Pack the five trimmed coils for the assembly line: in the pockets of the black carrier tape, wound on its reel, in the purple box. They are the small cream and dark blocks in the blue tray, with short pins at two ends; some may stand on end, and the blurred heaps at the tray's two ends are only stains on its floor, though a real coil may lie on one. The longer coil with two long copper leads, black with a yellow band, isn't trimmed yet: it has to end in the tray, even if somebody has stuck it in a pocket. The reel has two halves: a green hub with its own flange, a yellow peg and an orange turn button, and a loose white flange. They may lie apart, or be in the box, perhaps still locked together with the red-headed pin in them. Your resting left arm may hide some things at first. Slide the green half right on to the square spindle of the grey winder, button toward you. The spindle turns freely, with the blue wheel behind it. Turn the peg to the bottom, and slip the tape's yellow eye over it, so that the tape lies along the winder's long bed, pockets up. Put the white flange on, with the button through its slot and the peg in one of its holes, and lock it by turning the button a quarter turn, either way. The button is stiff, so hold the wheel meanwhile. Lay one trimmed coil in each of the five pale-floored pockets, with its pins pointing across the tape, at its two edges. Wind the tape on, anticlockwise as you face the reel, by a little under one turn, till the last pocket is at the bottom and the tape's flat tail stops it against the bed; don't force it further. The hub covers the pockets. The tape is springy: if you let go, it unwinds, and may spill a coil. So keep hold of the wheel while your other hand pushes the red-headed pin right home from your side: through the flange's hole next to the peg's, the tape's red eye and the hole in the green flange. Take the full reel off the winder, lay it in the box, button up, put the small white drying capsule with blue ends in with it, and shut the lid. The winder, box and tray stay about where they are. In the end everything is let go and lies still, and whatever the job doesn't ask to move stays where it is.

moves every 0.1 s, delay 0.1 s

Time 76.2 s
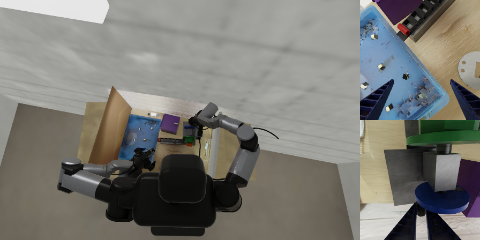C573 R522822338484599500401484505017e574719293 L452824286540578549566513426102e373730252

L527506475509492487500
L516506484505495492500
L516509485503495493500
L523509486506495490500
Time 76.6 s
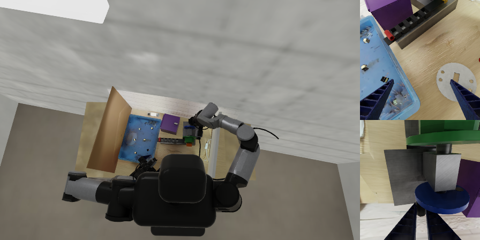C573 R522822338484599500401484505017e574719293 L461826279546565560574510433102e375743240

L525511482505495490500
L516514483502497494500
L512513486501499496500
L509512489501500497500
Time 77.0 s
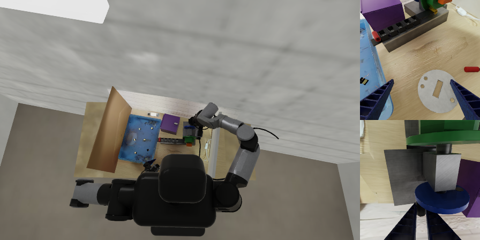C573 R522822338484599500401484505017e574719293 L470830272550556565577504437102e380752233

L508510491501500497500
L506508493501500497500
L505507494
L504506495500500499500
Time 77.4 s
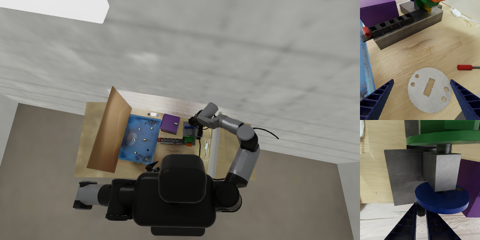C573 R522822338484599500401484505017e574719293 L472833269553554566578502437102e382755231

L504504496
L503504496500499499500
L504504496501499498500
L504505496
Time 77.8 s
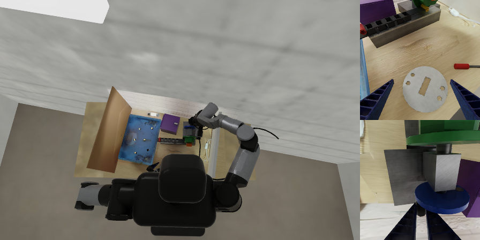C573 R522822338484599500401484505017e574719293 L474834268553552567578500438102e384757229

L501504497
L500501499
hold
hold
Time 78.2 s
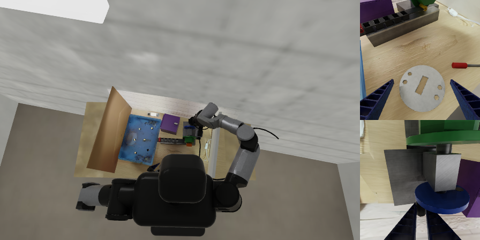C573 R522822338484599500401484505017e574719293 L474835267553551567578500438102e385758229

L500503500
L500505500
L500505500
L500506500
L501506500
